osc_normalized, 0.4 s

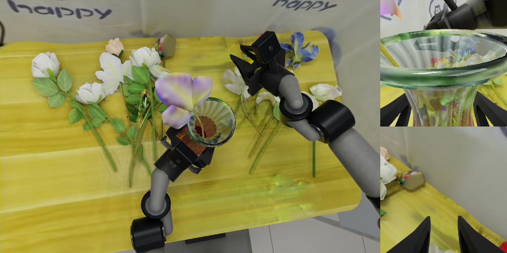R 637 -27 166, 77 44 -46, 57 -80 19, 29. L 474 76 158, 64 -77 0, -77 -64 -1, 64. Camera 409 187 658, 14 -15 -98, -13 -98 13

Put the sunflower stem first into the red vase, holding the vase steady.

[-0.061, -0.227, -0.237, 0.033, 0.202, -0.371, 0.34, 0.000, 0.000, 0.000, 0.000, 0.000, 0.000, -0.28]
